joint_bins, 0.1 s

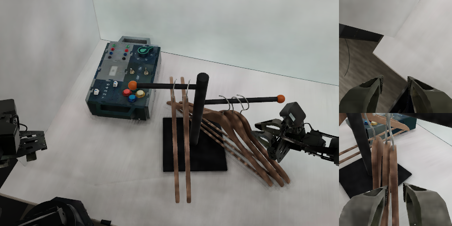R joints -13 10 50 -87 -53 34, 355 -188 157, 48 71 -51, 83 -56 -1, 21. L joints 31 -29 60 -163 -48 170, 153 440 183, 5 30 -95, 50 -83 -24, 39. Camera -88 5 835, 56 8 -82, 14 -99 0

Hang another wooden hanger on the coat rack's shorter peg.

131 129 128 135 131 124 80 128 128 128 128 128 128 151
